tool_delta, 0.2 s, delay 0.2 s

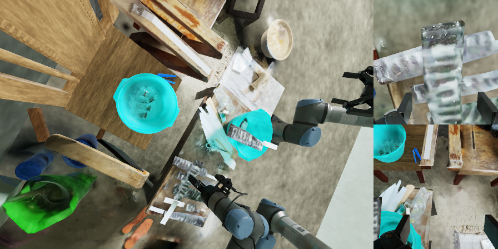R 652 284 46, -43 87 24, 47 -2 88, 88. L 323 635 -376, 0 100 -1, 72 0 -69, 78. Camera 722, 40 91 -14, 92 -40 0

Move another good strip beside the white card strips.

L457510517500500480499
